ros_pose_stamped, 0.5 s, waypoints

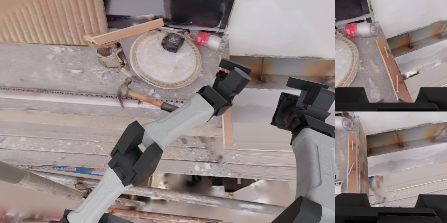R 377 -356 133, 68 -12 -72, -18 -98 0, 26. L 487 -187 83, 76 -24 -61, -33 -94 -4, 26. Camera 24 -22 813, 46 2 -89, 8 -100 1
right_pose: {position: {x: 0.3771, y: -0.3557, z: 0.1327}, orientation: {x: 0.924, y: -0.084, z: 0.371, w: 0.032}}
right_gripper: {position: 0.0259}
left_pose: {position: {x: 0.4867, y: -0.1870, z: 0.0831}, orientation: {x: 0.883, y: -0.160, z: 0.438, w: 0.056}}
left_gripper: {position: 0.0264}

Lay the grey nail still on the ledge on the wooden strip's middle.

right_pose: {position: {x: 0.3768, y: -0.3561, z: 0.1325}, orientation: {x: 0.925, y: -0.079, z: 0.371, w: 0.030}}
right_gripper: {position: 0.0258}
left_pose: {position: {x: 0.4543, y: -0.1667, z: 0.1200}, orientation: {x: 0.870, y: -0.150, z: 0.463, w: 0.077}}
left_gripper: {position: 0.0261}
